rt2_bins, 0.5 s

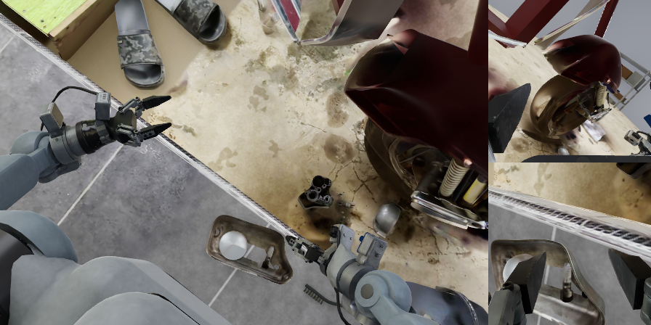R 274 -46 230, 4 56 -83, 25 -81 -54, 58. L 317 319 421, 79 -60 14, -53 -53 66, 101. Camera 150 13 1499, 15 11 -98, 59 -80 0

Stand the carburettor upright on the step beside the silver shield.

0 176 126 97 96 103 116 0 128 128 128 128 128 128 0
